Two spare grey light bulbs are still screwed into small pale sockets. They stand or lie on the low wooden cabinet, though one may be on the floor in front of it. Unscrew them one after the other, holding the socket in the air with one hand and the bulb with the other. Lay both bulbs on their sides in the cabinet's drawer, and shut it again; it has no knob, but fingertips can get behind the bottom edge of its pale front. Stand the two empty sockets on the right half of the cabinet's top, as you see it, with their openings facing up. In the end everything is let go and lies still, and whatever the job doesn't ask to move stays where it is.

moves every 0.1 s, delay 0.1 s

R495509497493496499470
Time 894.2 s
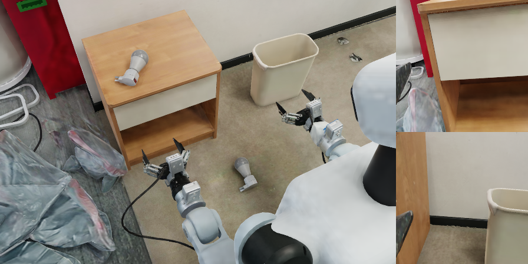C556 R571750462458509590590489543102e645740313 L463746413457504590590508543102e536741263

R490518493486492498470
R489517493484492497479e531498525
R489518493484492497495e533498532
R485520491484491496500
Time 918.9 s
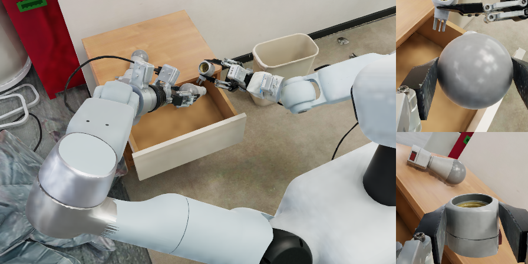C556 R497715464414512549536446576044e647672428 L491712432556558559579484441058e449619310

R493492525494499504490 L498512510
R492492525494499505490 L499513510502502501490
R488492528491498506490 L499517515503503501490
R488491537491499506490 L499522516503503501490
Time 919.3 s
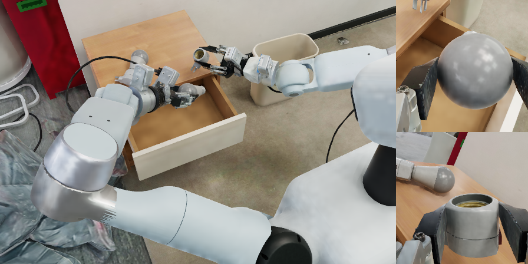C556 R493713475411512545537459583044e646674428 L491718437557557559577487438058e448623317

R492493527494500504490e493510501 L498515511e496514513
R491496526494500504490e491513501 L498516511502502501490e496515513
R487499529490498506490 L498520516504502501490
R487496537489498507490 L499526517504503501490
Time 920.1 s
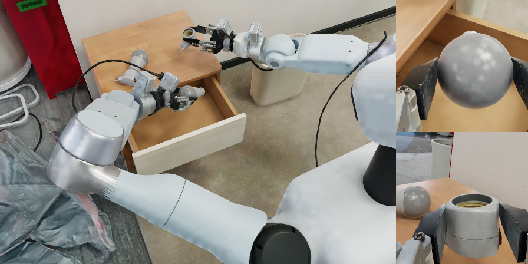C556 R484712495407509537535487593044e634680430 L491734448560553560573495432058e448635333

R492507530492500504490 L499530513502502501490
R491511527492500505490e475520497 L501531515503502501490
R491513523492500504490e475520496 L503531513503502501490
R494518516495501502490 L503532510
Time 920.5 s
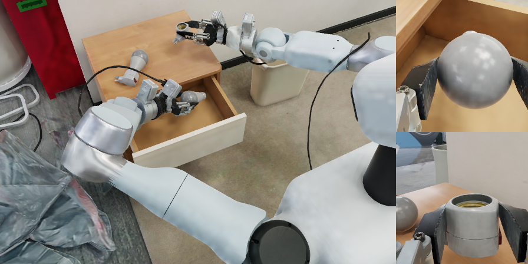C556 R480715503406508534534498594044e625685430 L492745453561552560571498429058e449643341

R496518510 L504529509e502524512
R495519504 L505526506e501522509
R495516503 L504520506
R497509502 L502512504
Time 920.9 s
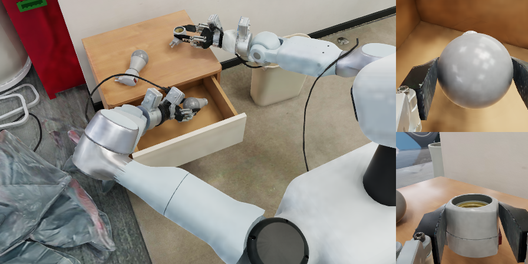C556 R477723507406508535535501594044e618690429 L494757456561552560570499429058e450653346

R499509501 L499510502
R500509500 L498510501
R500510499 L499510499
R500508499 L499508499
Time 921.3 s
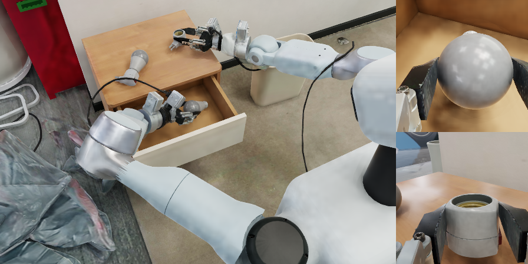C556 R477726507407508535535501594044e616692428 L494761456561552560570499429058e451656348

R499506499 L498508500
R499506499 L498508500
R499507499 L499508500
R499506499 L499509499
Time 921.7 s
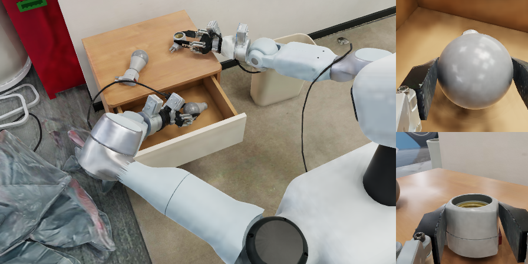C556 R477729508407508535535501594044e615693428 L493763456561551560571499429058e451658349

R499504499500499500519 L500507498499500500517
R499501499500499501519 L500504498499500500517
R499500499500500500516 L501503498499500500514
R499500499500500500505 L500502499
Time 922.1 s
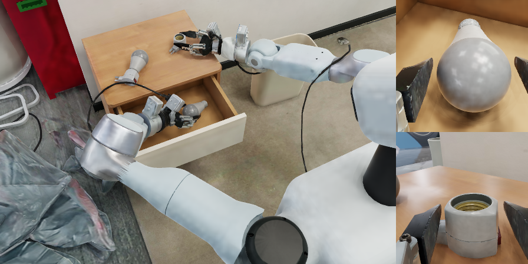C556 R477730507406508534535502594061e615694428 L493764456561551560571499429073e451659349

hold
hold
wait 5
R508493497 L494488494
R517486494 L489475488
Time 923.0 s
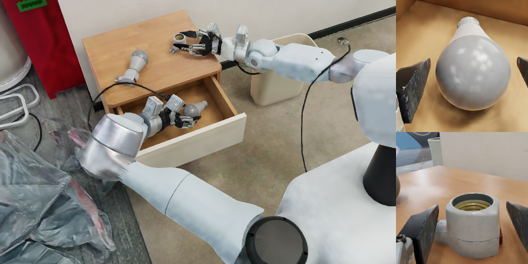C556 R478729506406508534534502594061e617693428 L493764454561552559570498429073e451657347

R519485494 L486471488
R520477490 L488463488
R524468486 L488455486
R524472484498499501519 L483455492500497503489
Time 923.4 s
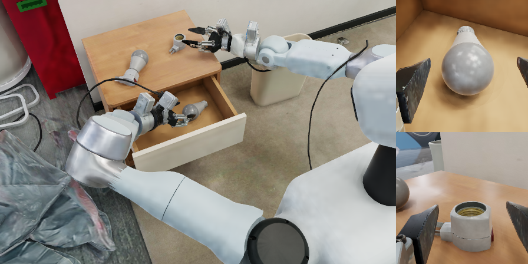C556 R488720504407508535535501594061e630689428 L487750449561552560571498429073e447648339

R518482479495498502519 L481464496498494505489
R516489475493497501513 L480468498498492505492e497475473
R511493486496498501500e518503495 L488479499499495503500e497487481
R510495484495498501500e517506494 L487481502499495504500
